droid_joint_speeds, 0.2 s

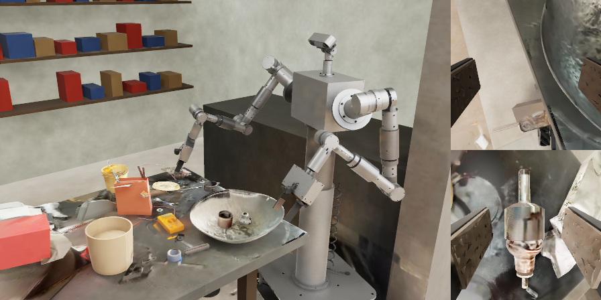R joints 126 -96 -85 -84 -3 98 35, 561 -343 65, 36 -24 -90, -37 -92 10, 53. L joints 93 112 -86 -135 7 93 -12, 377 438 167, 58 -1 -82, 0 -100 1, 78. Camera 1018 1616 884, -32 -88 -34, -94 34 0

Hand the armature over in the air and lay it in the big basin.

[0.08, -0.01, -0.11, 0.20, -0.10, -0.05, 0.00, 0.32, 0.00, 0.00, 0.00, 0.00, 0.00, 0.00, 0.00, 0.00]
